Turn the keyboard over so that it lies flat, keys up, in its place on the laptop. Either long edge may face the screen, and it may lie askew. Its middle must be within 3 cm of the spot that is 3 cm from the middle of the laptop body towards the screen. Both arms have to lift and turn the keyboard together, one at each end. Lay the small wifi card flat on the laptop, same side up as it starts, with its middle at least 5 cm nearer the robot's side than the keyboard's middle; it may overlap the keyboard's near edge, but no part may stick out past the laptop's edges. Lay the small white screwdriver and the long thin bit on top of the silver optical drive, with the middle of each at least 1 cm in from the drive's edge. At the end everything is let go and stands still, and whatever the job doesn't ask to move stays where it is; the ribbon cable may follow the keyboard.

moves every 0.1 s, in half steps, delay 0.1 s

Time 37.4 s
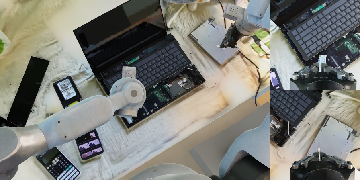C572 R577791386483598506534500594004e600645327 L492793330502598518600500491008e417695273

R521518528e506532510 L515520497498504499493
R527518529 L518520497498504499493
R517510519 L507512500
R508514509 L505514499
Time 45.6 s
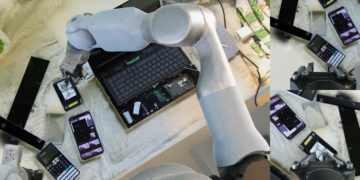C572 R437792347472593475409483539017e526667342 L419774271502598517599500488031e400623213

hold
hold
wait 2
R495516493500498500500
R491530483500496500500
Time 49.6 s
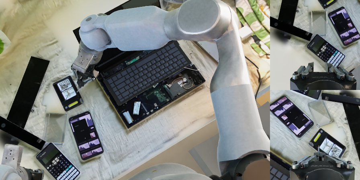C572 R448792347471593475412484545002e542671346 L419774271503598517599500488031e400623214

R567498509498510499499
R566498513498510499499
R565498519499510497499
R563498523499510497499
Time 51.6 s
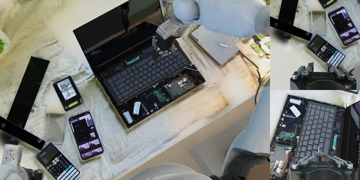C572 R514791373469593481433493574002e592667339 L419774271503598517599500488031e400623214

R564498537499512497499
R561498538501512498499
R562498536500510500499
R563498534498510499499
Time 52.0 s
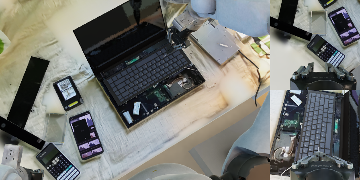C572 R527791379468593482438494579002e597668336 L419774271503598517599500488031e400623214

R564498537499512497499
R565500535499510497499
R565500535499510497499
R568502535499512497499
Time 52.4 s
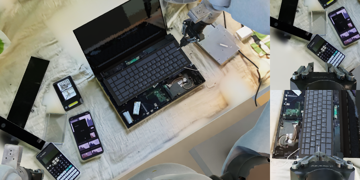C572 R540791385468593483444496583002e601669334 L419774271503598517599500488031e400623214

R569502533498510499499
R569502533498508499499
R568504535501510498499
R568504535501510498499
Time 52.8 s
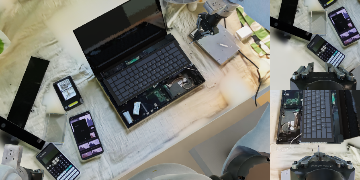C572 R553791392468593484449497586002e603670333 L419774271503598517599500488031e400623214

R569506533499510497499
R569508533498512496499
R541506521499508497499
R535512520501506498499
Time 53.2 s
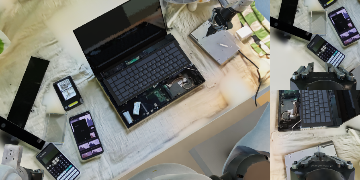C572 R566792397468594485456499590002e603673333 L419774271503598517599500488031e400623214

R534516517498508499499
R541520517499508497499
R525512512
R509514508
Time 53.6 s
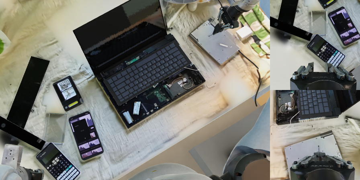C572 R572795400468594486460500592002e601675334 L419774271503598517599500488031e400623214

R501520505
R503522502
R505518503500502500499
R502514504
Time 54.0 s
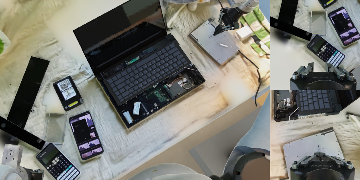C572 R573799400468594486460500592002e599677335 L419774271503598517599500488031e400623214

R502512504
R501510503
R501510503
R498512503
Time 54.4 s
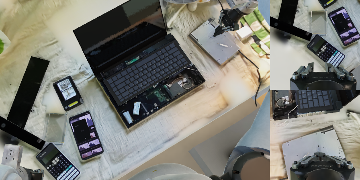C572 R574801401468594486461500592002e598679336 L419774271503598517599500488031e400623214

R498508503501500498514
R499502502501500498513
R499500502500500500510
hold
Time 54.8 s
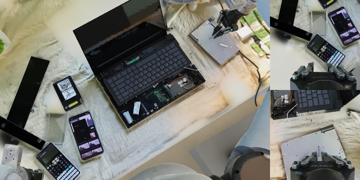C572 R573802401468594487461500592013e598680336 L419774271503598517599500488031e400623214

hold
hold
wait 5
R500474500
R501450498
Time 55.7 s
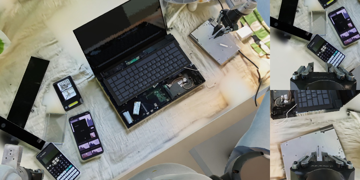C572 R574802401469594486461500592014e598679336 L419774271503598517599500488031e400623214

R502438501
R503440495
R510442490
R516444488
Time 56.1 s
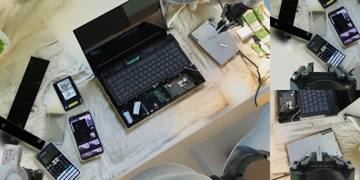C572 R575790400469594486461500592014e604673332 L419774271503598517599500488031e400623214

R521448484
R523448484
R526450483
R525450485
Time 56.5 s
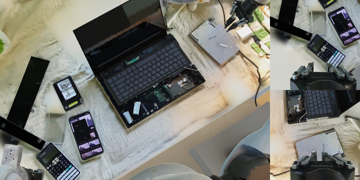C572 R581780397469594486461500592014e612670326 L419774271503598517599500488031e400623214

R512470491
R498490499
R496498500
hold
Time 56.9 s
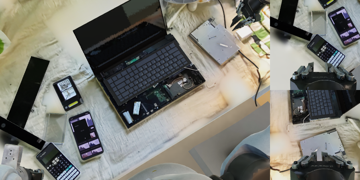C572 R583775395468594486461500592014e616670322 L419774271503598517599500488031e400623214

hold
hold
hold
hold
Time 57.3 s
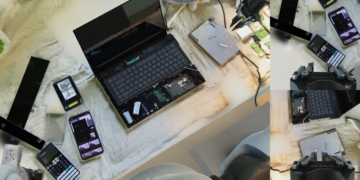C572 R583775395468594487461500592014e616670322 L419774271503598517599500488031e400623214

hold
hold
hold
hold
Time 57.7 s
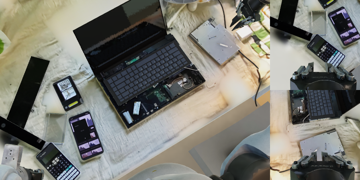C572 R583775395468594487461500592014e616670322 L419774271503598517599500488031e400623214

hold
hold
hold
hold
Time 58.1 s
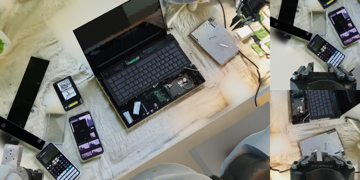C572 R583775395468594487461500592014e616670322 L419774271503598517599500488031e400623214

done
